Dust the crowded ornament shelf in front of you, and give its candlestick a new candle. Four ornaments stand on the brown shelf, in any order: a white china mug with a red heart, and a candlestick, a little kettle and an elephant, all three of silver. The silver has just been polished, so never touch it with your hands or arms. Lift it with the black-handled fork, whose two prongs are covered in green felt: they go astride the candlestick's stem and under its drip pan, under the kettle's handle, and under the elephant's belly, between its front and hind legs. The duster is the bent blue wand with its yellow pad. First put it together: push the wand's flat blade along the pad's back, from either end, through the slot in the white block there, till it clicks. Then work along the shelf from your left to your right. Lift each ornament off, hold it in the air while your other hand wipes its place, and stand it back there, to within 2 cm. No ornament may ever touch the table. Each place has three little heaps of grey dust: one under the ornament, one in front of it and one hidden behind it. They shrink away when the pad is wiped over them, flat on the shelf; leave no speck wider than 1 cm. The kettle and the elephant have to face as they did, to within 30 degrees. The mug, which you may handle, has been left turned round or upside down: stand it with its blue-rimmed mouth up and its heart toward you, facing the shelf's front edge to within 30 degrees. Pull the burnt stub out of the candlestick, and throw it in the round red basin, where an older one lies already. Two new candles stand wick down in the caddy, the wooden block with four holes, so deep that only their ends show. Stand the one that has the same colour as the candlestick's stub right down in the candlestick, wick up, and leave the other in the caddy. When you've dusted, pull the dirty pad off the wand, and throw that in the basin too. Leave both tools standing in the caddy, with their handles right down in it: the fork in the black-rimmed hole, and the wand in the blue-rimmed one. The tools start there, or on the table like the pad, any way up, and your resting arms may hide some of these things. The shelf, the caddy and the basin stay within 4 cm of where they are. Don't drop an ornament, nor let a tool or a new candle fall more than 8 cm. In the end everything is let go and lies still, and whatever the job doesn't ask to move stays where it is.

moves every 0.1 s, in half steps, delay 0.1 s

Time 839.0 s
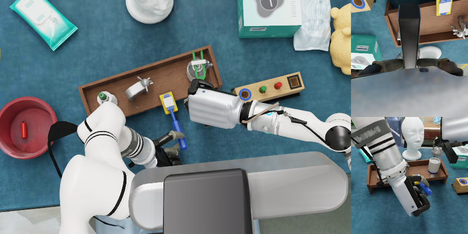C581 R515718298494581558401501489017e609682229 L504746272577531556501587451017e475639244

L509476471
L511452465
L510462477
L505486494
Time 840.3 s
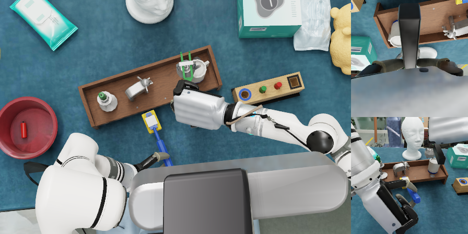C581 R507720297495581558401501490017e606681234 L493738260571530564508587451017e470628242

R467506493 L453496485498486500490
R473512493 L455496486498486500490
R471524493 L444492479500486500490
R465530491e479524510 L428494473498482502490
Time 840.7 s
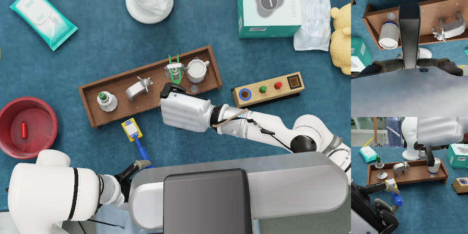C581 R500722296494581559401501489017e604682238 L482737255565530570512587452017e462627245

R476520494e485518505 L453496485498486500490
R486534497 L480500496498494500490
R490556497
R493544491
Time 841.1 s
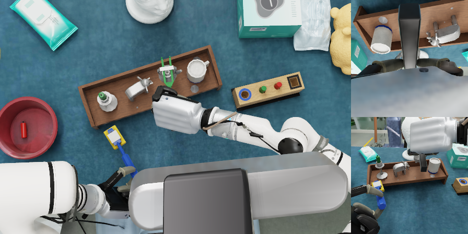C581 R496730296494580560401501489017e600687238 L474736253560531574515586452017e456626246

R495538491
R496538498
R498544496
R496524496
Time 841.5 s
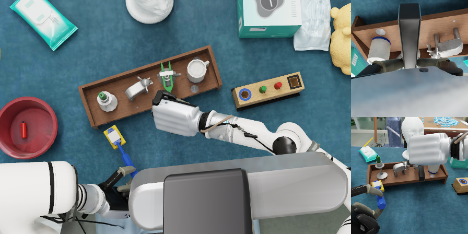C581 R496737296494580559401501489017e597694235 L474736253560531574515586452017e456626246

R496518496
R496520498
R498516498
R498512498
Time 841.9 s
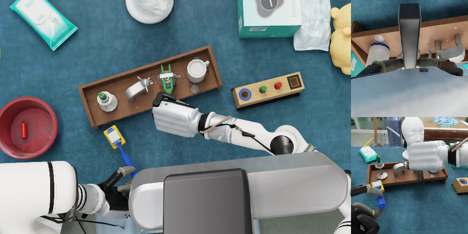C581 R496741295494581559401501489017e595697233 L474736253560531574515586452017e456626246

R498512498
R496514496
R496514496
R496514496
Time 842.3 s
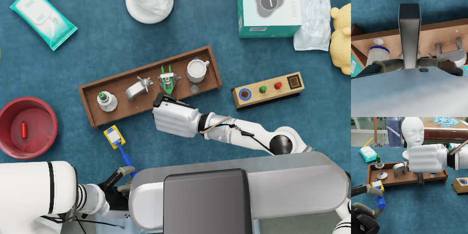C581 R496743296494580559401501489017e594699232 L474736253560531574515586452017e456626246

R498514496
R498508498
R498504498
R496500498
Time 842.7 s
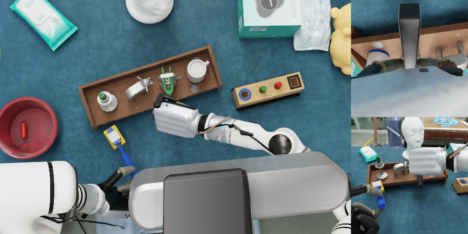C581 R496745296494581559401501489017e593700231 L474736253560531574515586452017e456626246

R496500496
R496500496
R496500496
R496500496
R498502498
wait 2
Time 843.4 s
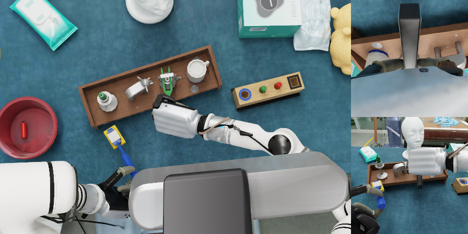C581 R496745295494581559401501489017e593700230 L474736253560531574515586452017e456626246

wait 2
R505500470
R508500440
R506502454
R508500457
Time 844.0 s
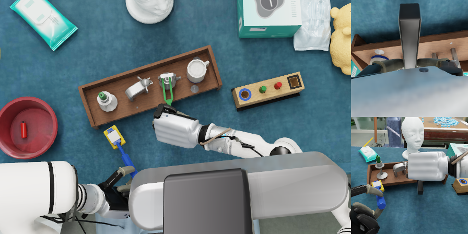C581 R496745287493581558401500488017e597700225 L474736253560531574515586452017e456626246

R511500443502502500490
R507502452e516502459
R531500469
R555498471502504500490
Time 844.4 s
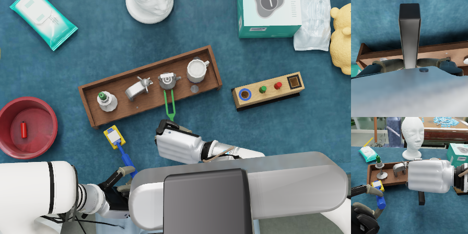C581 R498745279494580559401500489017e600700219 L474736253560531574515586452017e456626246

R555500469
R558500479498504500490
R568498484500504500490
R576500487498506500490
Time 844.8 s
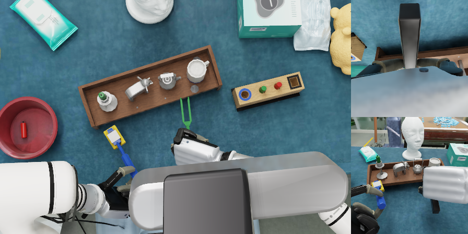C581 R512745274495580560400501492017e604698205 L474736253560531574515586452017e456626246

R545500490
R545504492500504500490
R561508488500504500490
R576512487498506500490
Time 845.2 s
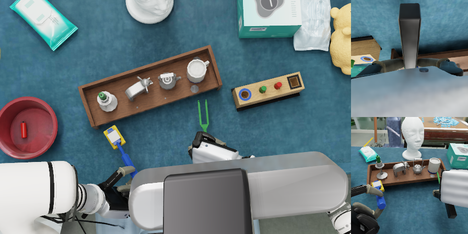C581 R521745272496580560400500494017e605696197 L474736253560531574515586452017e456626246

R547506492
R545510490498504500490
R559514488500504500490
R576520487498506500490
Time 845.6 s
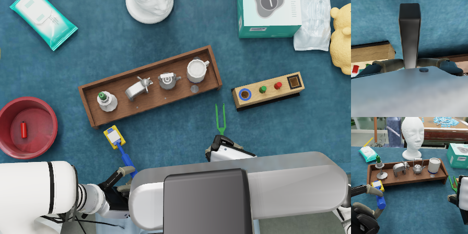C581 R534748270498580561400500497017e605695189 L474736253560531574515586452017e456626246

R545510492
R543512492498504500490e492502483
R557518489e490504481
R572526487500506500490
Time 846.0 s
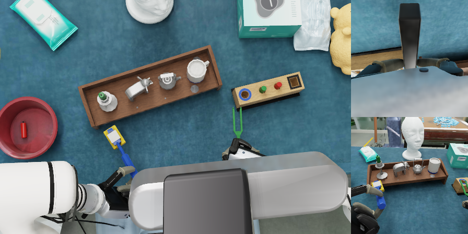C581 R543750268499580560400500499017e604694185 L474736253560531574515586452017e456626246

R541514492
R539518492
R553524491500502502490
R567532488498506500490
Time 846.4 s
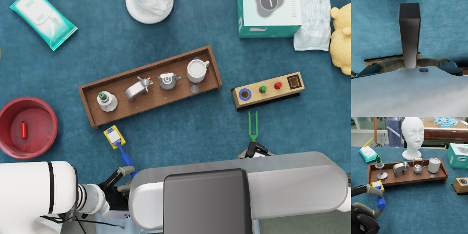C581 R553755266501580560400500501017e603694184 L474736253560531574515586452017e456626246

R539516492
R537518493
R547524492502502500490
R553530491500506500490
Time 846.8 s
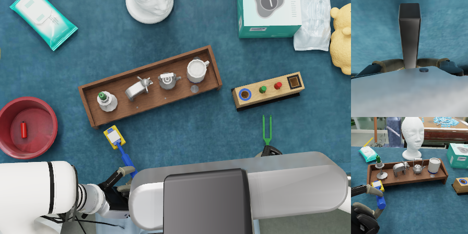C581 R565761264503580560400501504017e604695185 L474736253560531574515586452017e456626246

R539520494
R528518497
R522518498
R516518498
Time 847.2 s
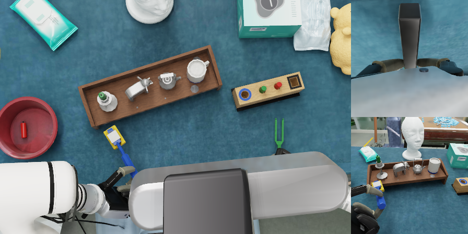C581 R572765263504580560400500505017e604696189 L474736253560531574515586452017e456626246

R512512497498502502490
R510510499
R510508501
R508508501
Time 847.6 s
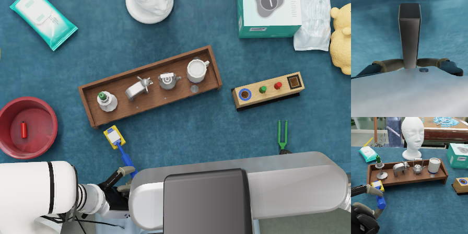C581 R574768262504580559400500506017e604697192 L474736253560531574515586452017e456626246

R508508499
R508508499
R506504501
hold
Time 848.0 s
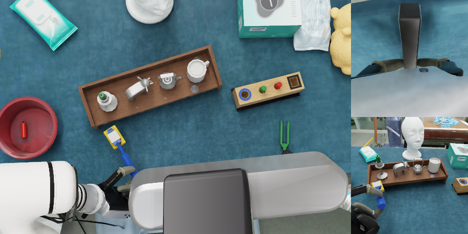C581 R576769262504581559400500506017e604697194 L474736253560531574515586452017e456626246

hold
hold
hold
R498504502
R500510500
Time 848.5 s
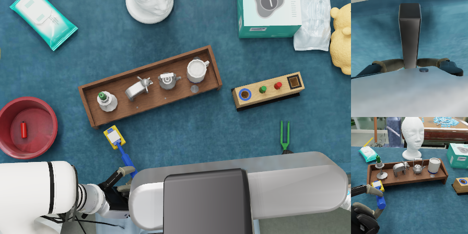C581 R576769262504580559400500506017e604698194 L474736253560531574515586452017e456626246

R500510500500502500490
R500510498
R500512498
R500512498
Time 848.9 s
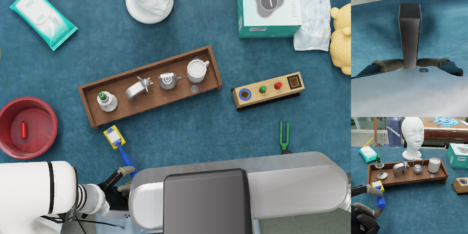C581 R576772262504580560400500507017e603699195 L474736253560531574515586452017e456626246

R498508500
R500506500
R500508498
R500510498
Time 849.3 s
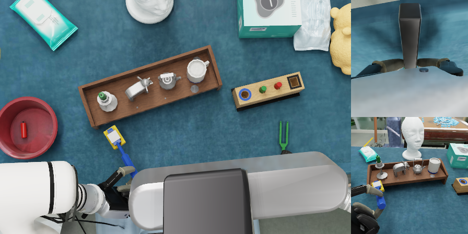C581 R576772262504580560400499507017e603699196 L474736253560531574515586452017e456626246

R500500500
R500500500
hold
R502502498
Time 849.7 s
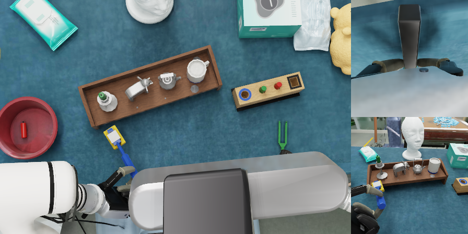C581 R576772263504580560400499507017e603700197 L474736253560531574515586452017e456626246

hold
R502504498
R504508496
R502508496
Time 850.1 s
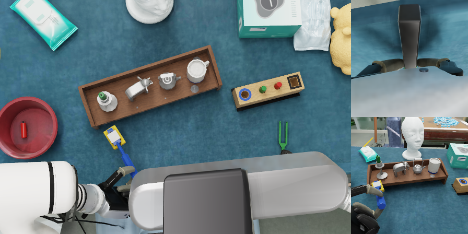C581 R576773262504580560400499507017e602700197 L474736253560531574515586452017e456626246

R502510496
R500500500
R500500500500500500490
hold
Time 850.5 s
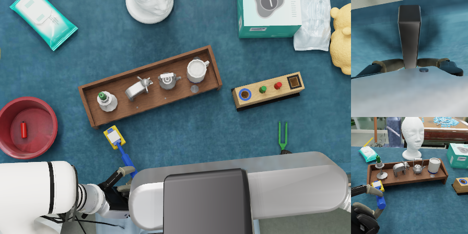C581 R576773262504580560400499507017e602700197 L474736253560531574515586452017e456626246

hold
hold
hold
R500500502500500500528 L529500509
R500500500500500500528 L559500518
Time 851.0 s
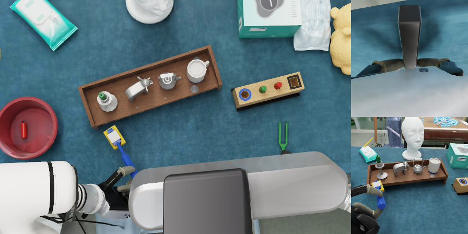C581 R576773262503580560400499507018e602700198 L476737254559531574515586451017e458626245

R500500500500500500516 L563498518
R500500500500500500505 L559498518
L564500520
L561498516
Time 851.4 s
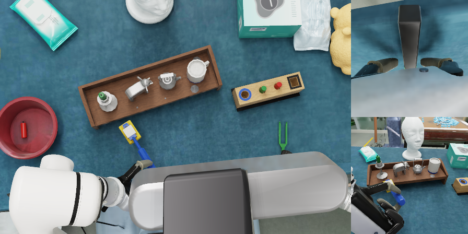C581 R576773262503580560400499507033e603699197 L487736257559531574516586451017e465625243

R500470500 L559500516
R500440500 L564500520
R504436502 L563498518
R486450519494502499515 L559498518
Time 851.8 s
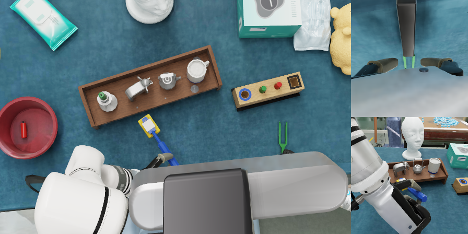C581 R576764262503580560400499507033e605696192 L500736261560531574516586451017e474625238

R467456533486506503515 L559500518
R458454540488504503509 L563498518
R458460540486504503507 L561500516
R456464542484506502506 L561500518
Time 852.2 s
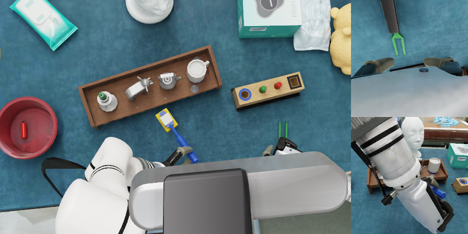C581 R569757269503586551401497511045e607692189 L510736265559531574516586451017e479625235

R452464544484506502500 L561500516
R469478527492502501500 L539498510
R469480529492502501500 L516498502
R461476534484504502500
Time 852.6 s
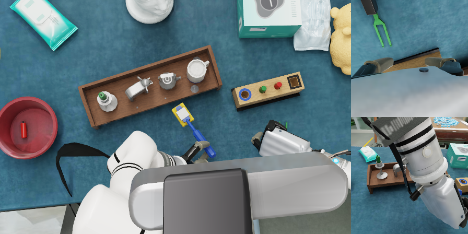C581 R561751276503592539402496517047e610689194 L520736268560531574516586452017e483627233

R449466545484504502500
R471482527492502501500e505496531
R469484529492502501500e503498536
R458482538482506502500
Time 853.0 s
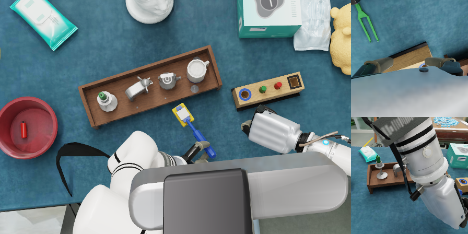C581 R554747283502595531402495520047e612687201 L520736267560531574515586452017e484627233

R447472549484504502500
R469484529492502501500
R469488529490502501518
R458488536482504504518
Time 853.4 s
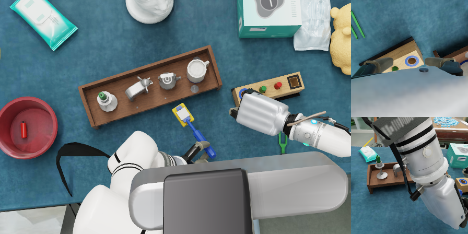C581 R545743291499598518403495525054e612684213 L520736267560531574515586452017e484627233

R449480549482504502510
R469490529490504501500
R469492531490504501500e485492547
R458494538482506504500
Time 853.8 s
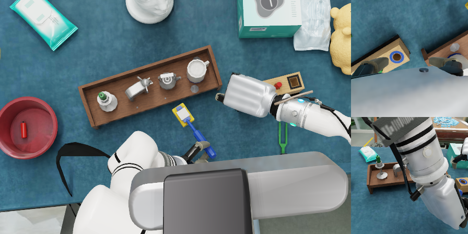C581 R537740298498600507405496530061e610681226 L520736267560531574515586452017e484627233

R445486551482506504500
R467494529488502501500
R469498531490502501500
R458500538482506504500
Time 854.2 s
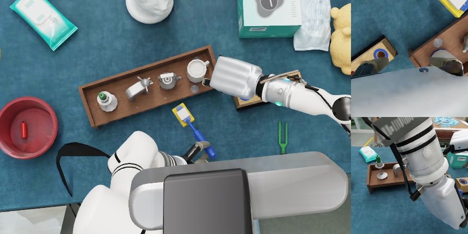C581 R529738306495600496406497534061e604679238 L520736267560531574515586452017e484627233

R448496543482506504500
R465498527488502503500
R474502522490502501500
R474502522488504503500
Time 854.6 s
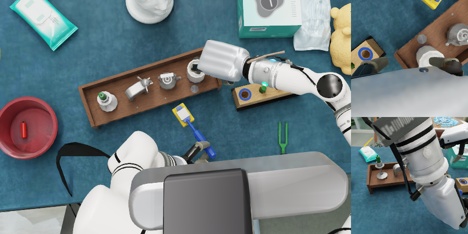C581 R521738314492599486407498537061e597677247 L520736267560531574515586452017e484627233

R472500521490502503500
R478502516492502501500
R481500512494502501500
R485500509494502501500
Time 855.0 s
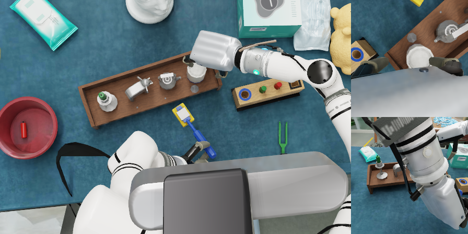C581 R516737318490598481408498539061e591677252 L520736267560531574515586452017e484627233

R489502507
R489502507496500500500
R489500507494500501500
R487500507
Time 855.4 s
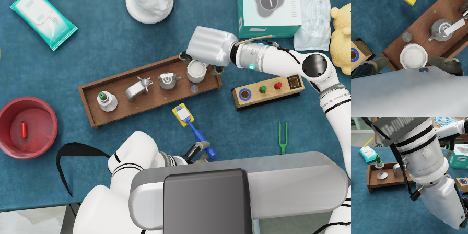C581 R515737319490597478408499540061e588676254 L520736267560531574515586452017e484627233

R491500505
R494498501
hold
hold
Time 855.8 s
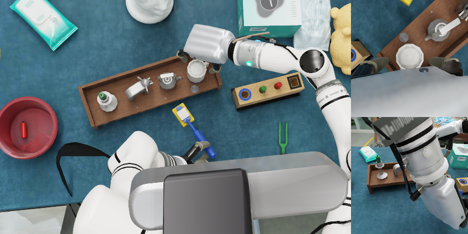C581 R513737320489597477409499540061e586677256 L520736267560531574515586452017e484627233

hold
R500518498
R500532498498500500500
R498536496
R498528498
R498522498
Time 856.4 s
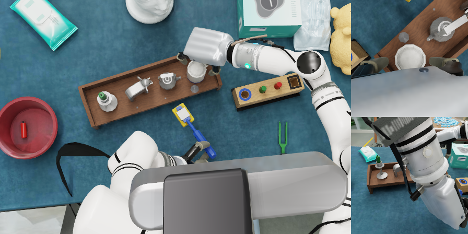C581 R513744320489597476408500540061e584680256 L520736267560531574515586452017e484627233

R498516500
R498514500
R498514498
R500514498
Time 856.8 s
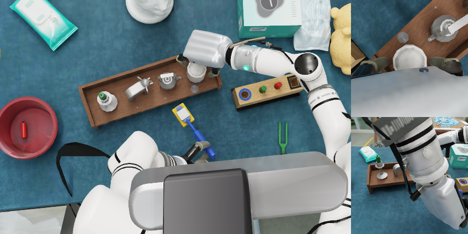C581 R513747320489596476409500540061e582682256 L520736267560531574515586452017e484627233

R500512500
R500508500
R498504500500502500496
hold
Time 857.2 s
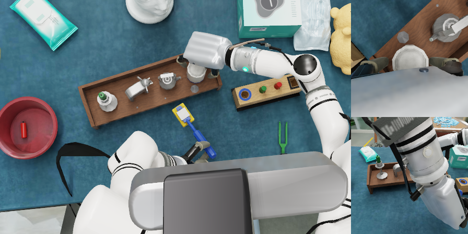C581 R513748320489596476409500541062e581683256 L520736267560531574515586452017e484627233

hold
hold
hold
R502502498498500500490
R500500498500500500490
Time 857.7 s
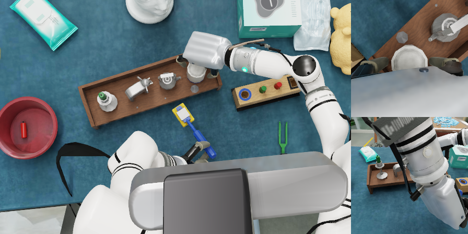C581 R513749320489596476409500541060e581683255 L520736267560531574515586452017e484627233

hold
hold
hold
hold
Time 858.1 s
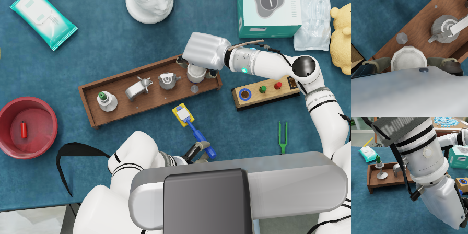C581 R513749320489596476409500541053e581683255 L520736267560531574515586452017e484627233

R502500500500500500460
R500500500500500500460
R500500500500500500460
R500500500500500500460
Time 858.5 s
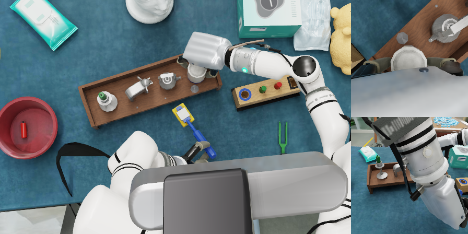C581 R513749320489596476409500541049e582683255 L520736267560531574515586452017e484627233

R500500500500500500460
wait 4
R500474500
R500450502
R510436505 L525504516
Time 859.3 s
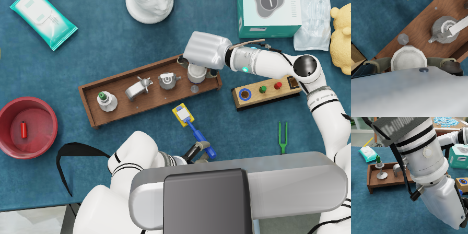C581 R513746320489596475409500541049e583681255 L520736267560531574515586452017e484628233

R520438504 L549508533
R524444504 L557506536
R528448505 L551508531
R530452505 L545506528
